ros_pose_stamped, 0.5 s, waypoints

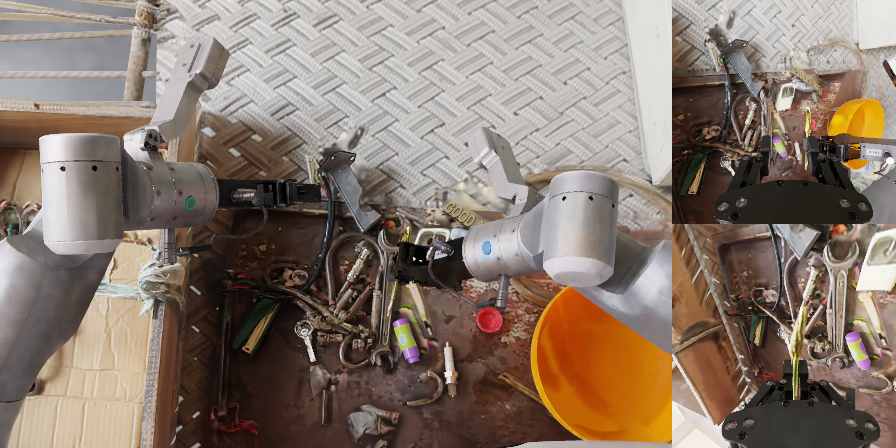R 346 -17 141, 6 54 -84, -19 -82 -54, 5. L 403 98 241, 28 -58 -76, -14 -81 57, 33. Camera 131 53 988, 31 0 -95, 1 -100 0
right_pose: {position: {x: 0.3457, y: -0.0171, z: 0.1409}, orientation: {x: -0.954, y: 0.100, z: 0.001, w: 0.283}}
right_gripper: {position: 0.0050}
left_pose: {position: {x: 0.4029, y: 0.0980, z: 0.2414}, orientation: {x: 0.939, y: -0.025, z: 0.156, w: 0.306}}
left_gripper: {position: 0.0333}

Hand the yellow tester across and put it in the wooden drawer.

right_pose: {position: {x: 0.3390, y: 0.0047, z: 0.1781}, orientation: {x: -0.915, y: 0.007, z: 0.000, w: 0.404}}
right_gripper: {position: 0.0000}
left_pose: {position: {x: 0.3788, y: 0.0463, z: 0.2102}, orientation: {x: 0.918, y: -0.011, z: 0.015, w: 0.396}}
